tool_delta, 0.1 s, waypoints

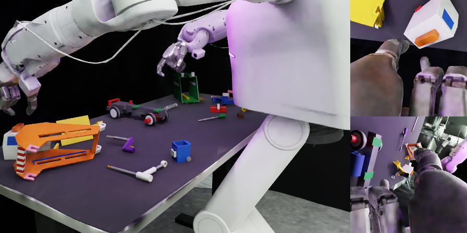R -12 155 1254, 2 54 -84, 76 -56 -34, 64, tips -47 -58 203, -44 -132 202, -18 -75 99, 1 -78 91, 19 -87 80. L -416 216 841, 2 96 28, -100 4 -4, 32, tips -44 76 197, -42 115 198, -17 75 101, 3 76 93, 21 82 84. Camera 338, 0 26 97, 100 0 0

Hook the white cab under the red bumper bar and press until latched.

R500500501501501500503t500500500i500501500 L502505501499501501503t500501500i500500500
